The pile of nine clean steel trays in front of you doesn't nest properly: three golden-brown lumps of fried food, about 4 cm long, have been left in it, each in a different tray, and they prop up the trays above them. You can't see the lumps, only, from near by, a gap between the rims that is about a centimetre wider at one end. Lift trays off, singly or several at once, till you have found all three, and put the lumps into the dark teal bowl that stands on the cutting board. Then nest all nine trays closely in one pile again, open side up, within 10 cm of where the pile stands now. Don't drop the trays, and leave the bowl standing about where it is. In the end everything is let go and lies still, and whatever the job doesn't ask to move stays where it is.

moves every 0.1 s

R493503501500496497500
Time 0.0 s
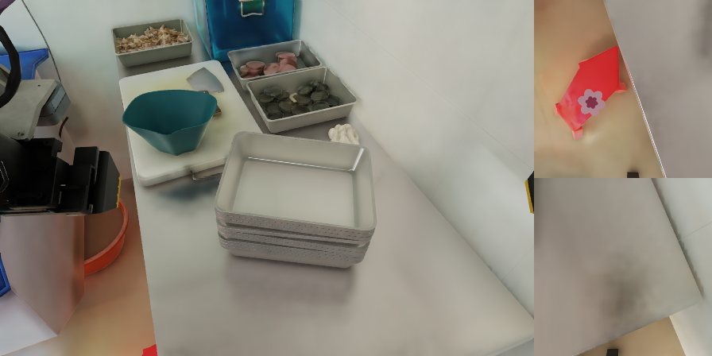C545 R580576315501590544600501494093 L445575317499589546600501499093

R486506502500491495500
R470513504501482489494
R457515507503474484494
R450514508506468480492
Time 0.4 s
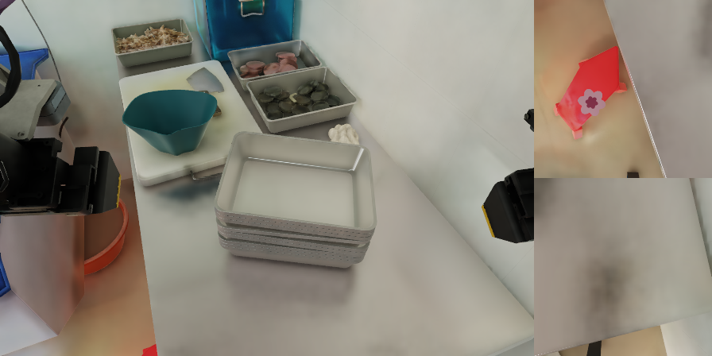C545 R569583314500592540599493515087 L445575317499589546600501499093

R451512511509467478495
R453512513509467477493
R453512515509466477500
R452512516510466477493
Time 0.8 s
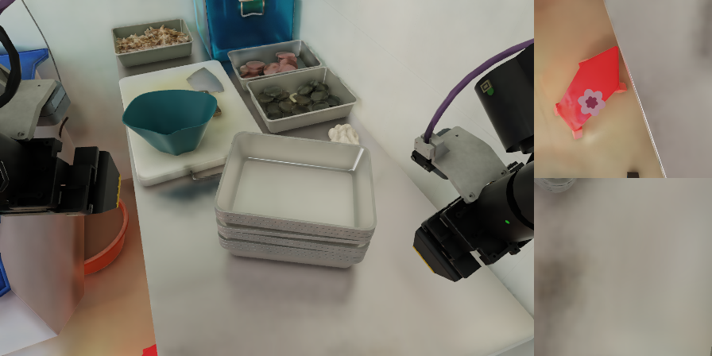C545 R551590315502590544581473551078 L445575317499589546600501499093

R451515517509466477500
R450519518507466476494
R448520519507466476500
R449519518507466477493
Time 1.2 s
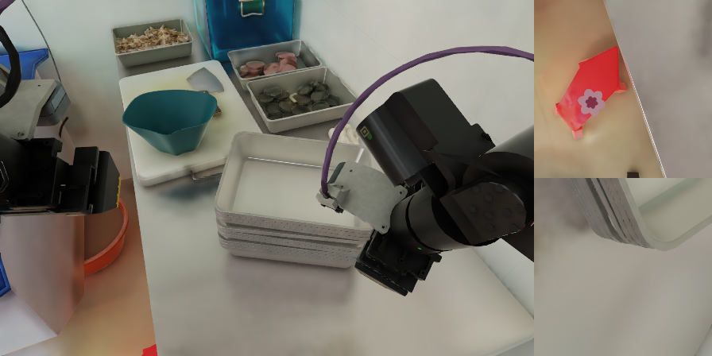C545 R535597317503587549548456576071 L445575317499589546600501499093

R449518517507466478495
R460513515507472482500
R469509513506478485500
R484502510505487491500
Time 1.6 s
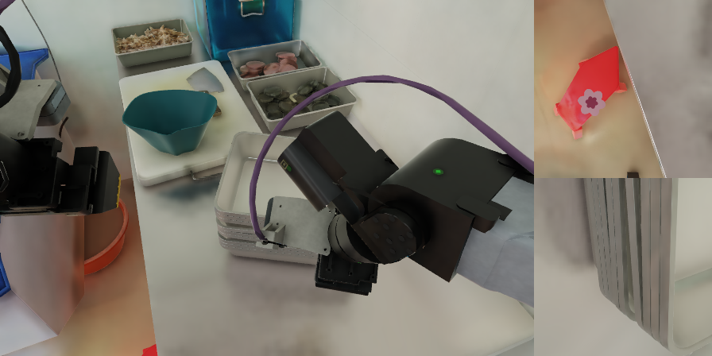C545 R523603320503585552517448584067 L445575317499589546600501499093

R492498508504493495500
R497496506504497497500
R497496505504498498500
R497496504503499499500
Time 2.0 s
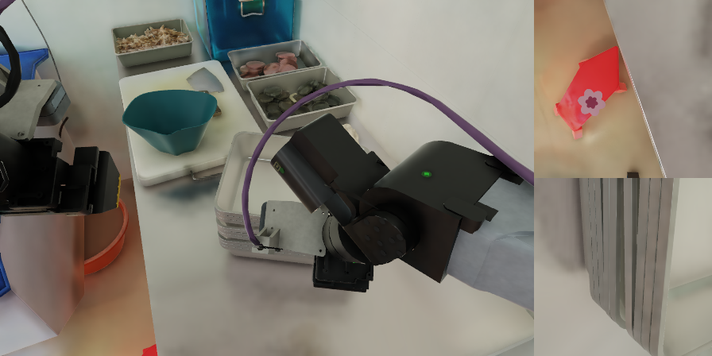C545 R523603321503584554512446583067 L445575317499589546600501499093

R497496504
R498497503
R498498503
R498498502
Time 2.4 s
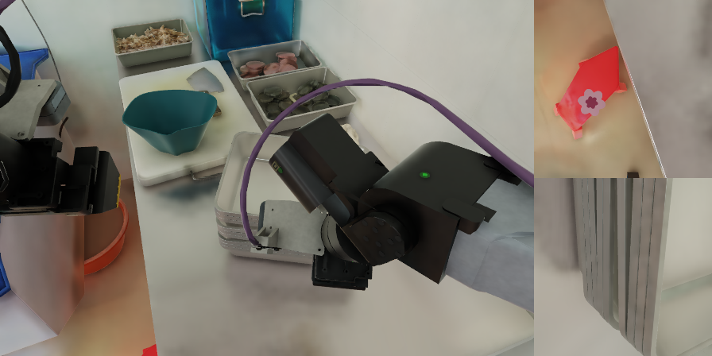C545 R522603321504584555511445583067 L445575317499589546600501499093

R498498501
R499498501
R499498501
R499498501
R500498501
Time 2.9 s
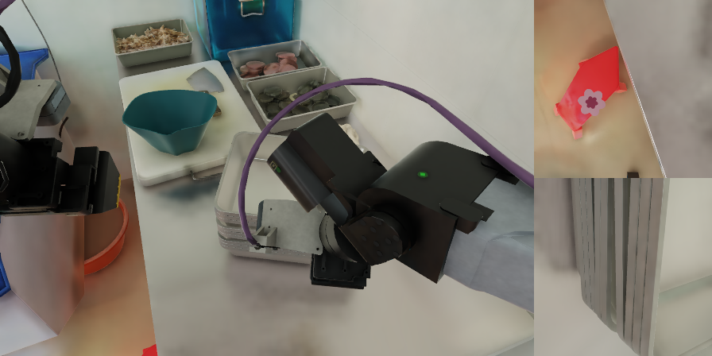C545 R522602322503583555511445583067 L445575317499589546600501499093

hold
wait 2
R496502504496500501500
R491503509492500502500
R480509519482499504500
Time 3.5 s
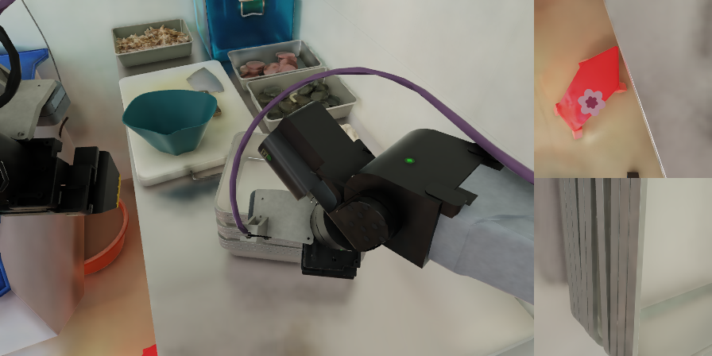C545 R518601325501584555512445583067 L445575317499589546600501499093

R475517523472499505500
R481528519471499504500
R488537508472499502500
R498542494477498500500
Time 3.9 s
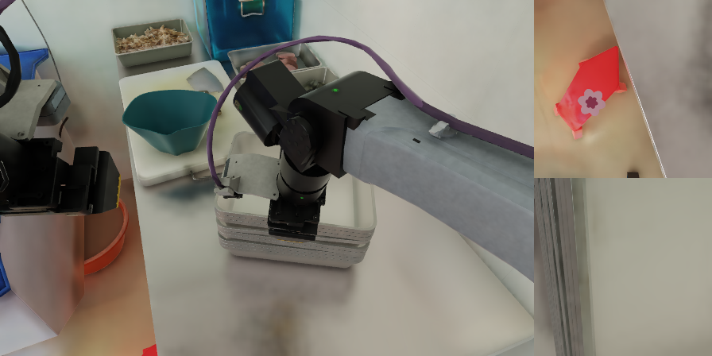C545 R509607337497592539515462591067 L445575317499589546600501499093

R501541492483498500500
R505536492488498500500
R506533494491499500500
R504527496493500500500
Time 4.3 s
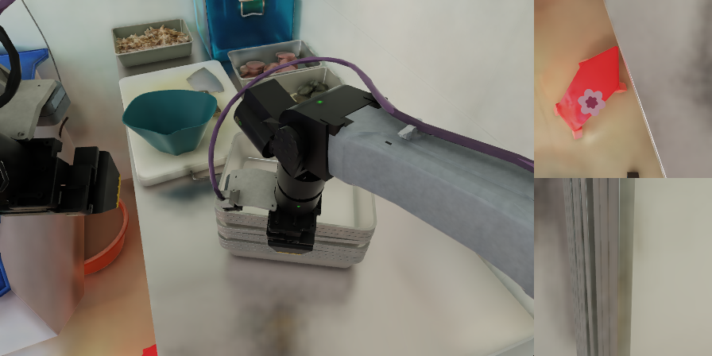C545 R509614337498595532514469594067 L445575317499589546600501499093

R503521496494500501500
R504516495494500501500
R505514494494500500500
R506514494494500500500
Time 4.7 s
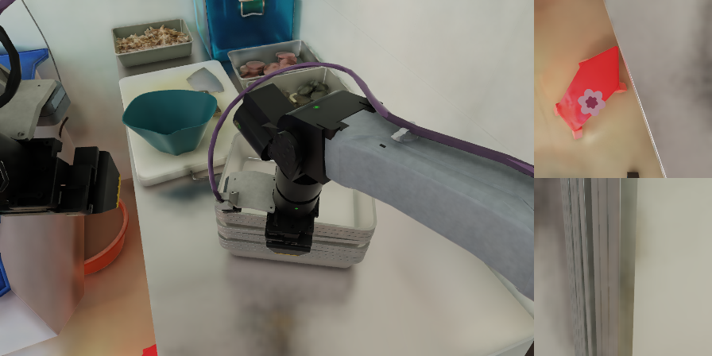C545 R508615337497595532514469594067 L445575317499589546600501499093

R506514494494500500500
R505512494494500500500
R503508496496500500500
R501504496
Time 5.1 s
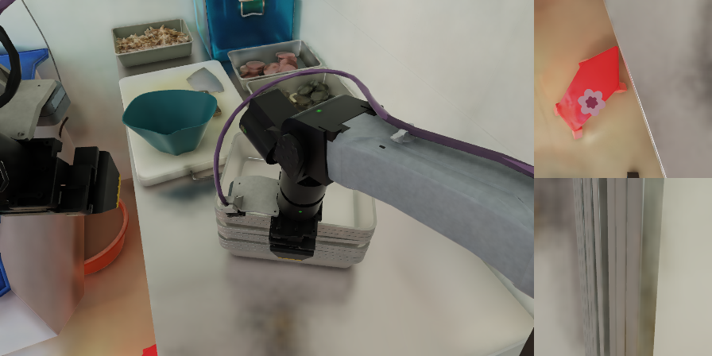C545 R509618336497596528514473595067 L445575317499589546600501499093

R501503496
R501501498
hold
hold
hold
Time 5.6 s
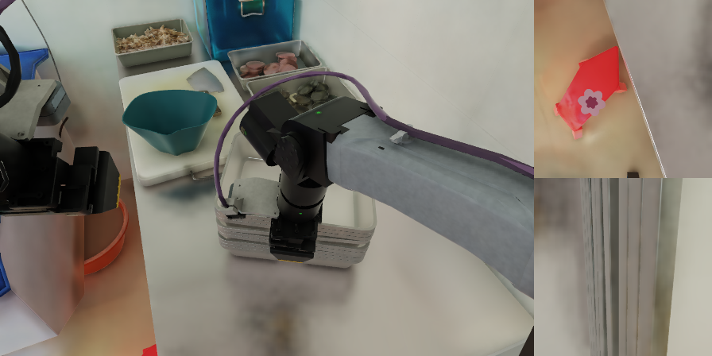C545 R509619336497596527514473595067 L445575317499589546600501499093

R501500499500500499460
R501500499500500499460
R501500499500500499460
R501500499500500499472
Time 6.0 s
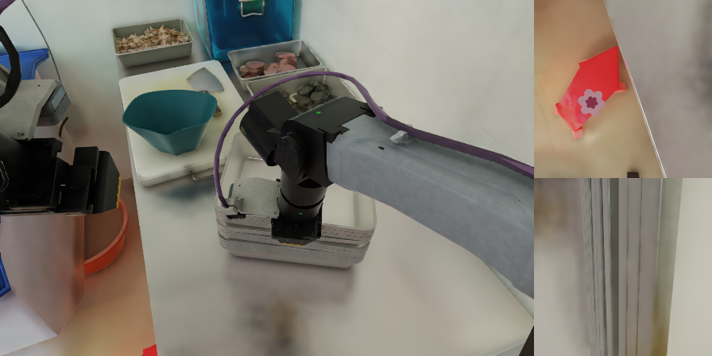C545 R509619336497596527514474595012 L445575317499589546600501499093

R501500499500500499483
R500499500500500500493
R500499500500500500493
R500499500500500500493
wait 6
R499494503501500500493
R498489505502500500493
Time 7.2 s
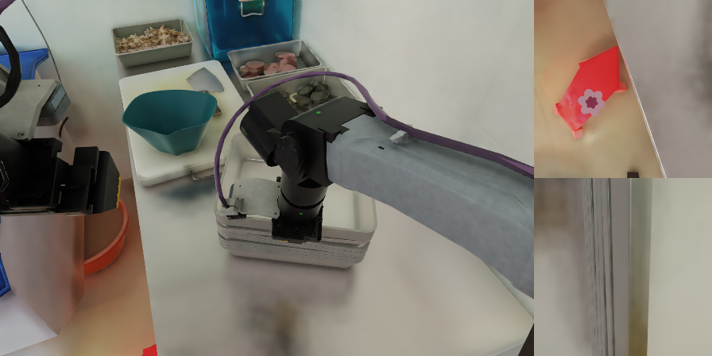C545 R509619336497596527514474596008 L445575317499589546600501499093

R497483507
R497478508504500501493
R497466507505500502493
R497454508507499503493
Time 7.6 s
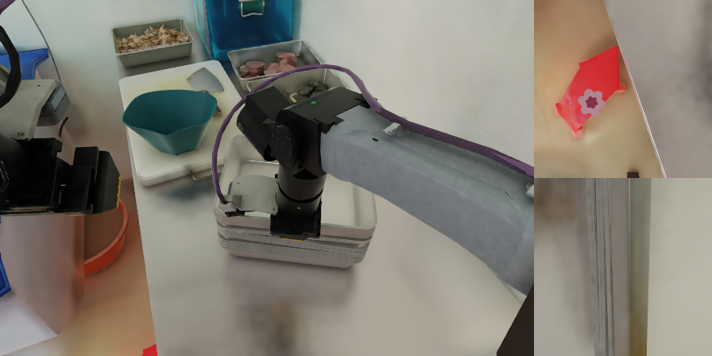C545 R509617335499597523513478597008 L445575317499589546600501499093

R497439509510500503493
R497426512514500503493
R505426505516501503493
R515432497517503502493
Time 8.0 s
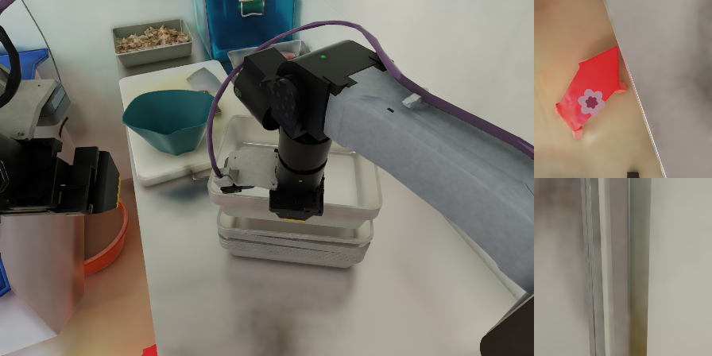C545 R509605335498597523513477597008 L445575317499589546600501499093

R533453479516505500493 L505504505500503500500
R548460464516508500493 L511508510500506500500
R556461457519509502493 L524519523500515501492
R555460463522512504493 L536530535500523501492
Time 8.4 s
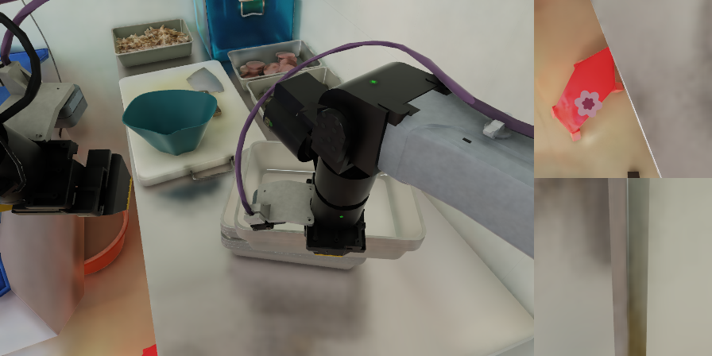C545 R522605318503598519512481597008 L449578319502590545600501492088

R553467470523513504493 L546537546500529501488
R549473477523513504493 L550538552502532501492
R547476481524513505493 L555537555504535500489
R545478481524513504493 L556536555505536499493
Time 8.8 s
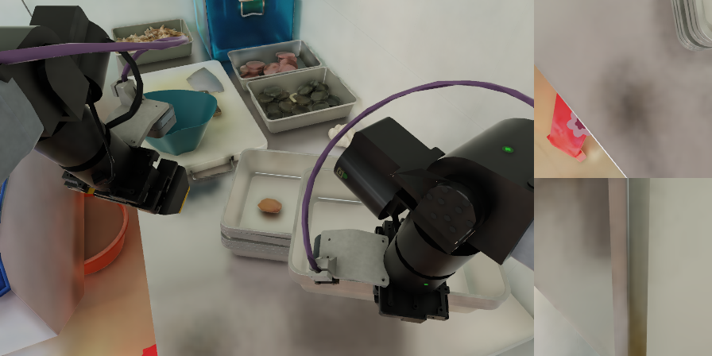C545 R539605300506598521520479596008 L463592334513592538592503462074

R536477491523512504493 L557536554505537498489
R527477500522510503493 L558535554504537498492
R516478512520508503493 L557528553506536497490
R510480516518507502493 L557522552507536496494
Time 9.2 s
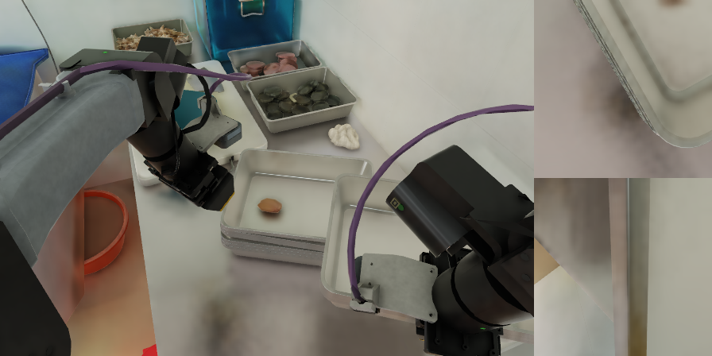C545 R546604294506597525525475594008 L478608349524593529574502433060

R507480518518506502493 L546513538507529496495
R505479519518505502493 L536507527505523496500
R505479519518505502493 L523500513504515496500
R505478520518505502493 L515495506503510496500
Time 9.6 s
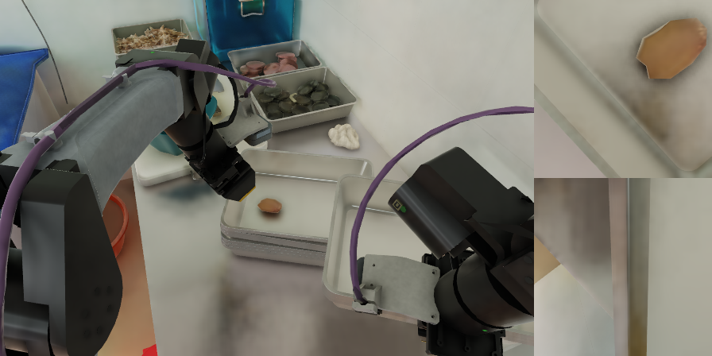C545 R547604294506596526525473593008 L486612358529592527560504420057

R504479519517505502493 L511495501501506496500
R503483519515504501493 L510495501501505496500
R500488518511503501493 L510495501501504496500
R497492515508502501493 L510496500500504496500
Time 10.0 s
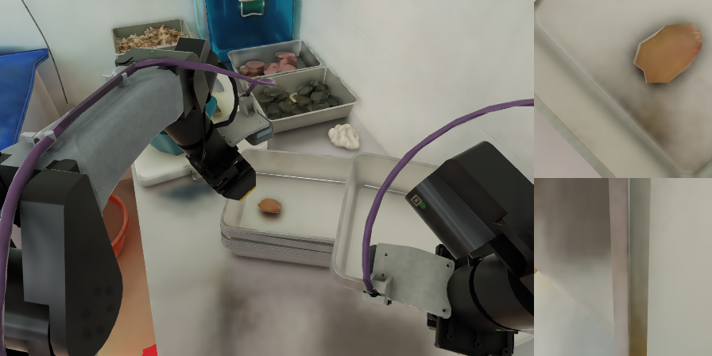C545 R548601297507593535529464589008 L487611358531591527558505419057

R496494511505501501493 L509497500500503497500
R496496507503500501493 L507499499499502498500
R497497504 L504502498
R497498502 L501503498
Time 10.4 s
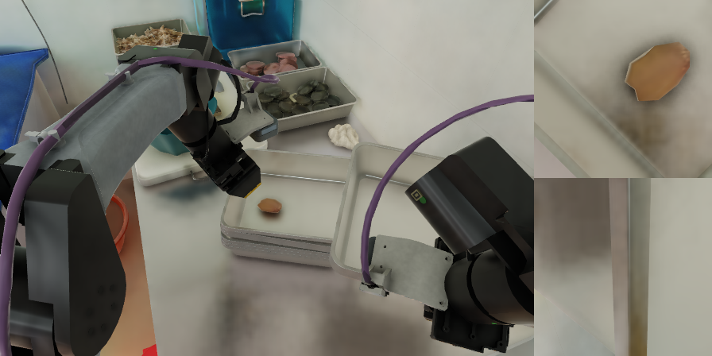C545 R548600299506592538530461587008 L489611359534590527556504417057

R498498501 L499502498
R498498501 L498501498
R498498501 L498501498
R498499501 L498500498
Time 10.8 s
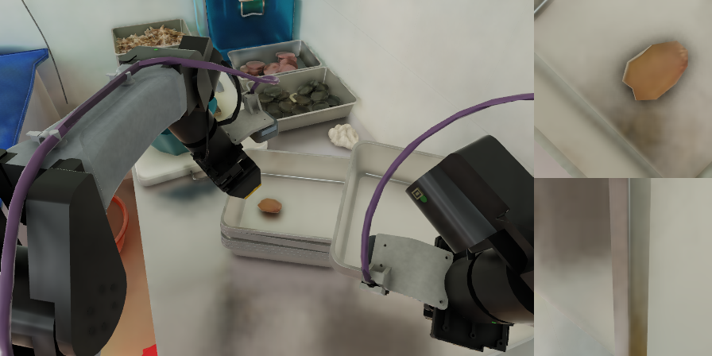C545 R548600299506592539530461587008 L489611358534590527556503417057

L499500499
hold
hold
hold
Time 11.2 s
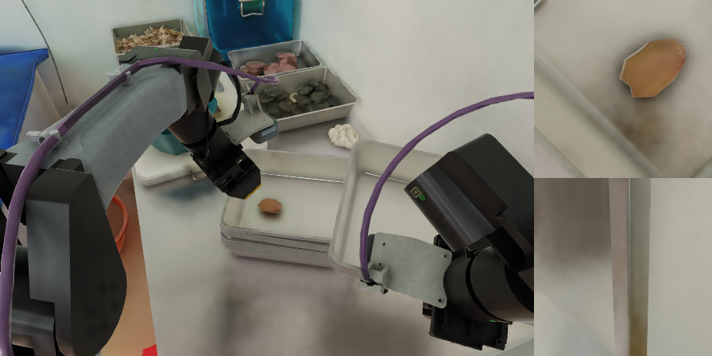C545 R548600299506592539530461587008 L489611358534590526556503417057

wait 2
L503505501500507501500
L508511502500514503500
L515520503499526505500
L522527502497534506500
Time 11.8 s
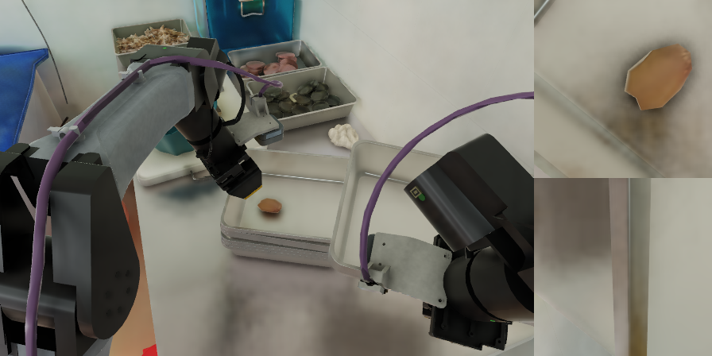C545 R548600299506592539530461587008 L491614361534591522544505410057

L525531499497538506500
L523532495496537506500
L518529490496529505500
L513525490496521503500
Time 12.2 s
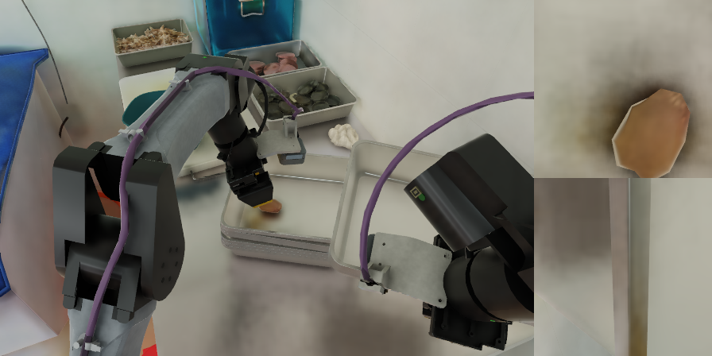C545 R548600299506592539530461587008 L499624363534594509513505401057

L509523489497513502500
L508522493498507501500
L508523494498504500500
L508526495
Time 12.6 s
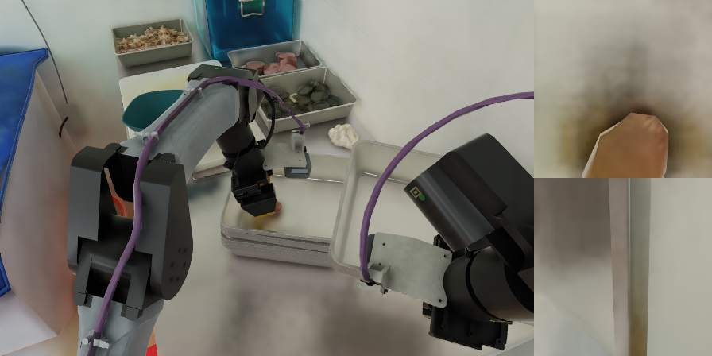C545 R548600299506592539530461587008 L501629361533594505505503400057

L506521497499502500495
L505516499499501500495
L503513499499501500492
L502512498499501500492
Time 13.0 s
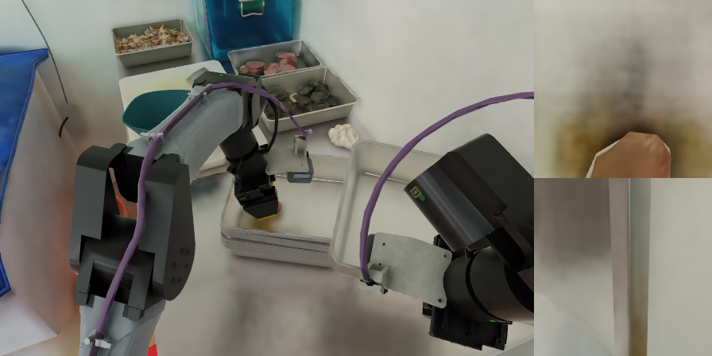C545 R548600299506592539530461587008 L501631361533594505504504400048

L502511497499500500492
L502511497498500500492
L502508497498501500492
L502503499499500500492
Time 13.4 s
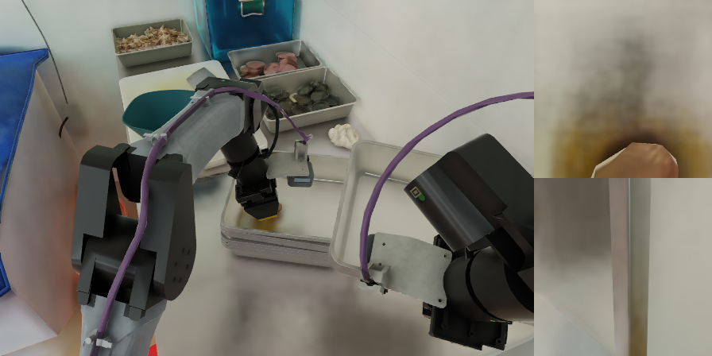C545 R548600299506592539530461587008 L502633361533594504504503400036

L501502499500500500492
L500501499500500500492
L500501499500500500492
L500500499500500500495
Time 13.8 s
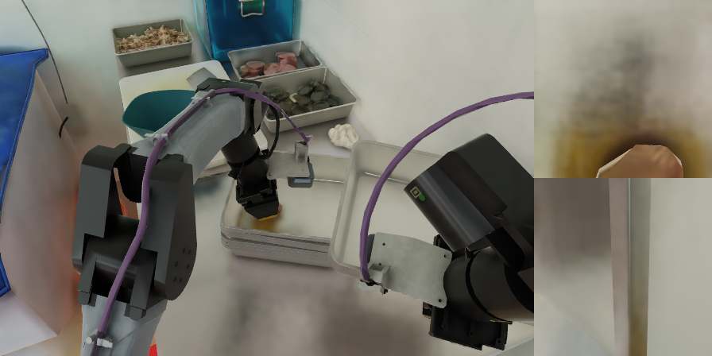C545 R548600299506592539530461587008 L502633361533594504504503400033

L500500499500500500495
L500500499500500500506
hold
hold
hold
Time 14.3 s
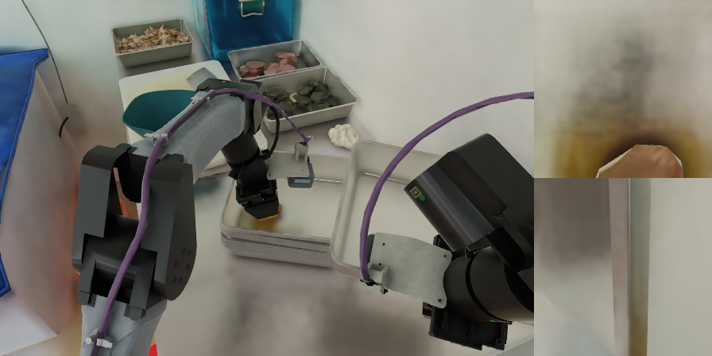C545 R548600299506592539530461587008 L502633361533594504504503400033

L497493499500499499500
L495485498500497499500
L489469498501494498500
L483452499502492498500
L475437502504486496500
L467423507507480495500
L457421519512471492500
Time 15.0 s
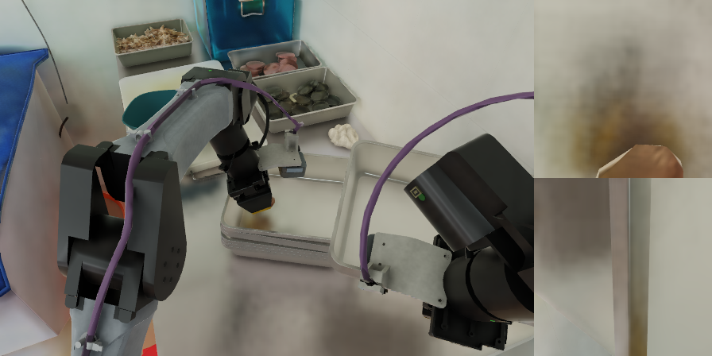C545 R548600299506592539530461587008 L497626361534594508515503401033

L451426528514464490500
R494499506500499500493 L450439533515459489500
R487498513499498500493 L450451538515457488500
R471496529497496500493 L451457542516456488500
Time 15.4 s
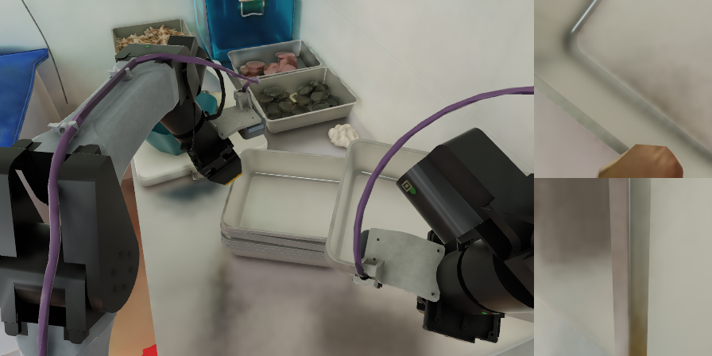C545 R546600301507593537530462588008 L482615369534590528551508414033

R458494542497494500493 L451454546518456488500
R447493550496492500493 L448448548520455489500
R443493551496491500493 L444443549522454491500
R444493550495491500493 L442441549522453492500
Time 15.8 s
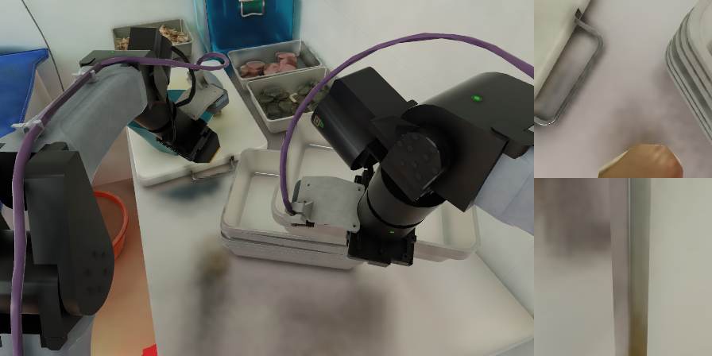C545 R528598320504594535524465591008 L470611380527583548581508442033

R447493547493491499493 L439440548522452492500
R455499537491492497493 L438440546522451492500
R463504527490493496493 L437438546522451493500
R482516505489494495493 L444440542521458495500
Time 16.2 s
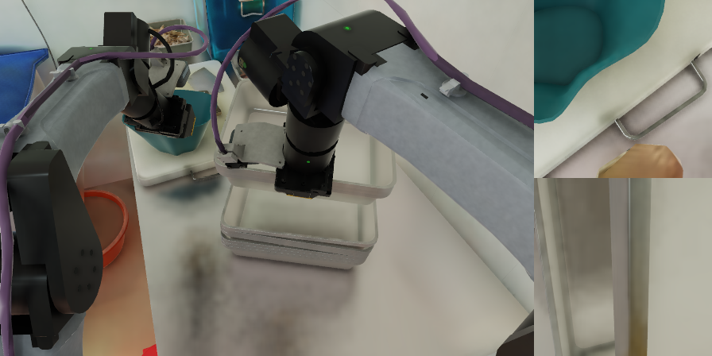C545 R510596340500593535518465592008 L456603390509576564598506479033

R497523489489496495493 L451446538520465496500
R507519479490498495493 L462465526514475498500
R508513481492499496493 L470478518510483500500
R506504484495499497493 L476480513508488501500
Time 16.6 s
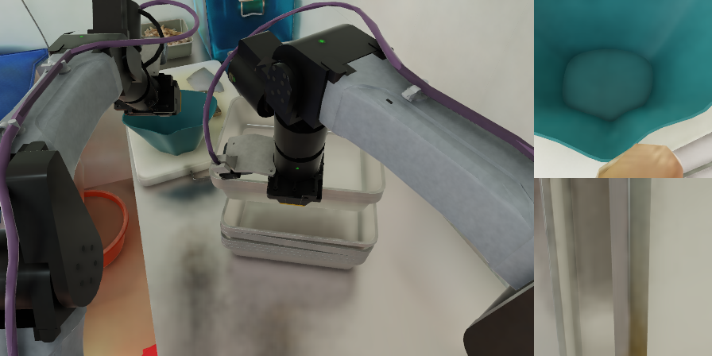C545 R509601339502595530515470594008 L451598396500571570600503497033

R505501486496499498493 L479476513509490502500
R505501486496499498493 L479474512510491502500
R505501486496499498493 L479475512510492503500
R505500487496499498493 L482477511509493502500
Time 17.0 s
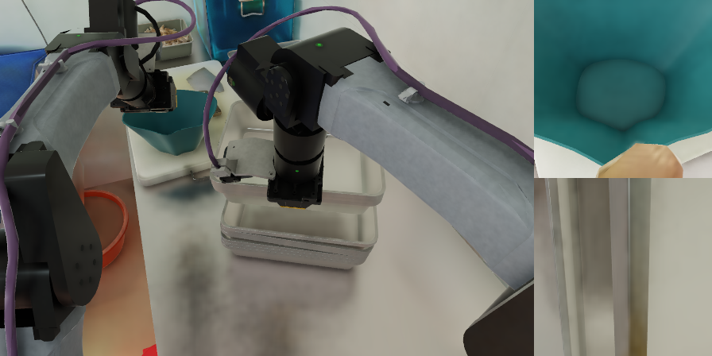C545 R510603338503596529514471595008 L448596397496569572600503503033

R505497488497500499493 L488482508506495502500
R504494491 L495488505504498501500
R504493494 L500498502
R503493496 L502505499
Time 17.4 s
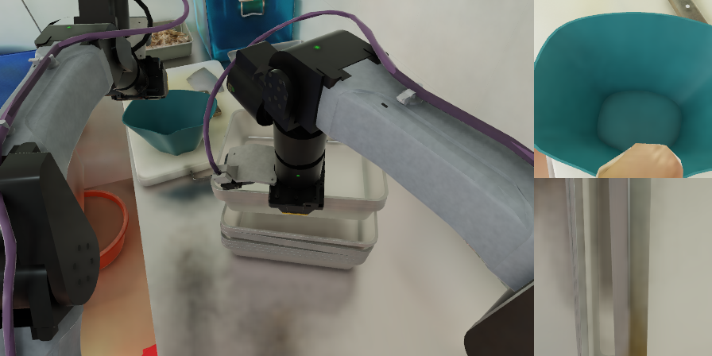C545 R510603336504597526513474596008 L445590399492564576600505506033

R502493498 L502506498
R501495499 L502507498
L502506498
R500502501 L502507498
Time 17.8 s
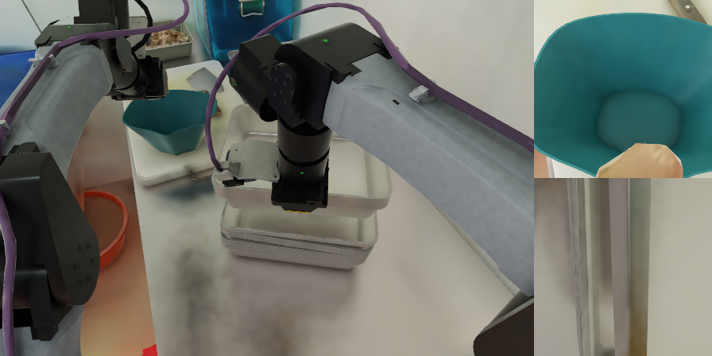C545 R511601336504596527514473595008 L445590399492564576600505506033

R499502501 L501506498
R499502502 L501506498
R499502502 L501503499
R499502501 L501502499
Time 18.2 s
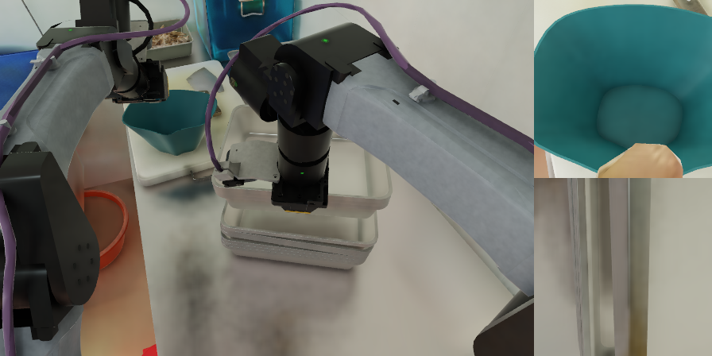C545 R511601336504596527514473595008 L445592399492565575600505506033

R499502502
R499502501
R499502501
R499502501
R499502501
R499511502 L502505504
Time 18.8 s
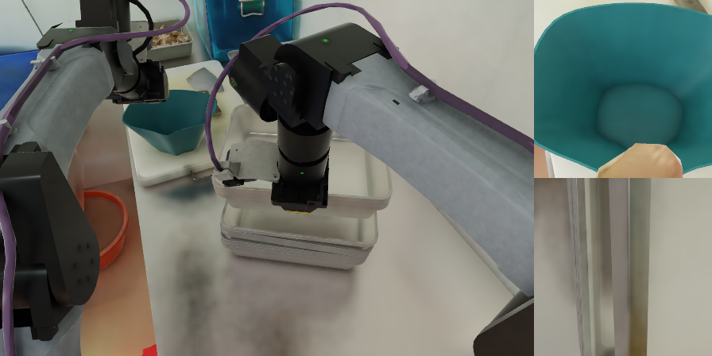C545 R511601335504596527514473595008 L445592399492565575600505506033

R499519501 L502512507498500500500
R499532502 L505526516497501500500
R498535503 L507538524496501500500
R496525506505500504493 L507538528497501500500
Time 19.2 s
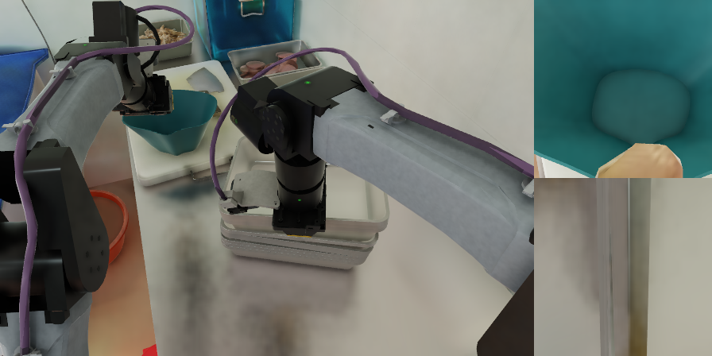C545 R512614334508597521514478597008 L445604403492570571600505506033

R494514509507499505493 L507532528498501500500
R495507507506499505493 L508517523
R497507505505499504493 L509506517503502500500
R498503503504498503540 L509503512503502500500
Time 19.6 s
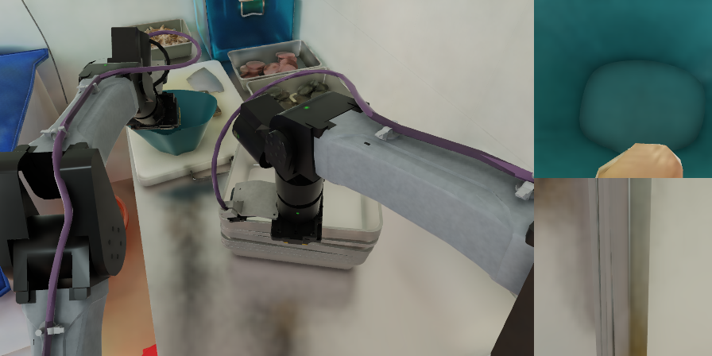C545 R511619335505597525515474596014 L445616408493573568600505506033

R498501503503498502540 L508501513504501500500
R499502501501498501540 L507503514504501500500
R501514493495498498524 L507505513504501500500
R502526488491498498515 L508499511504501500514
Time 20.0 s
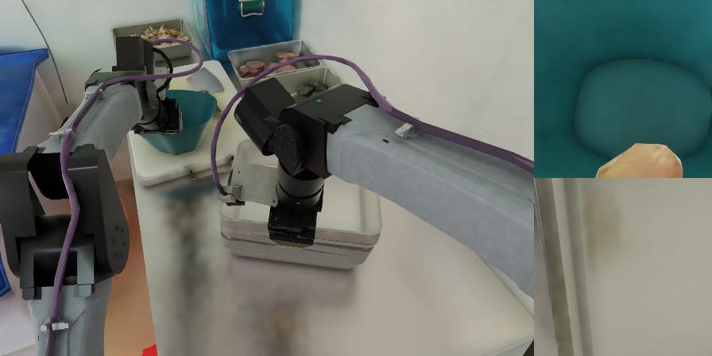C545 R510613339501594535517465592066 L445620410493573568600505506036

R502531485490498499500 L508493510504501500511
R502535487490498502500 L508492508504501500506
R501534491490498504500 L507492507503501500500
R500525493492498505500 L507484503503501500500
